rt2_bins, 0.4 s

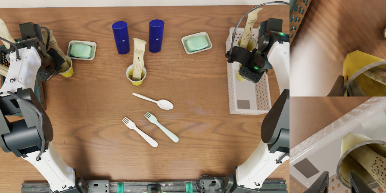R 388 -340 100, 8 -6 -100, 81 -57 10, 25. L 426 357 82, 22 5 -98, 69 -71 12, 6. Camera 41 30 900, 32 0 -95, -2 -100 0

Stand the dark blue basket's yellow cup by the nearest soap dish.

0 131 124 113 127 129 126 187 128 128 128 128 127 127 255
